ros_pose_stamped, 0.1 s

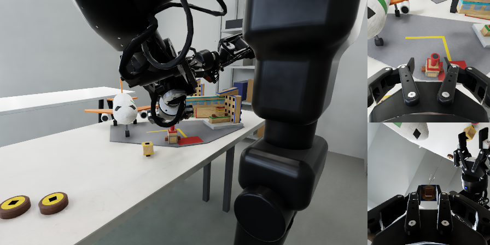R 367 49 255, 22 94 -25, -89 9 -45, 31. L 339 106 92, 62 -54 -57, -62 -78 8, 56. Camera -131 587 296, 62 -73 -29, -77 -64 0
right_pose: {position: {x: 0.3670, y: 0.0490, z: 0.2555}, orientation: {x: -0.625, y: 0.486, z: 0.252, w: 0.556}}
right_gripper: {position: 0.0309}
left_pose: {position: {x: 0.3390, y: 0.1063, z: 0.0924}, orientation: {x: 0.843, y: -0.275, z: 0.424, w: 0.183}}
left_gripper: {position: 0.0564}

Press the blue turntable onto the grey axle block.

right_gripper: {position: 0.0000}
left_pose: {position: {x: 0.3374, y: 0.1004, z: 0.0913}, orientation: {x: 0.834, y: -0.278, z: 0.442, w: 0.176}}
left_gripper: {position: 0.0578}
